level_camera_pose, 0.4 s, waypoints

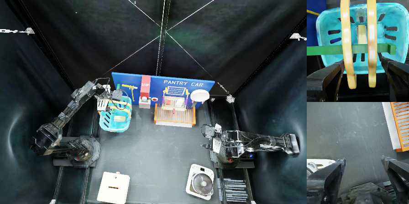R 327 1000 263, -54 83 14, 26 1 96, 60. L -208 958 448, 27 96 -1, -8 2 -100, 60. Camera 1244, 4 89 45, 100 -5 0
R582750316446583514526501596060 L448740362527596499492502400060

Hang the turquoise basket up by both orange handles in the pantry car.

R582750316445582514527501596060 L444727362527596500492502400061
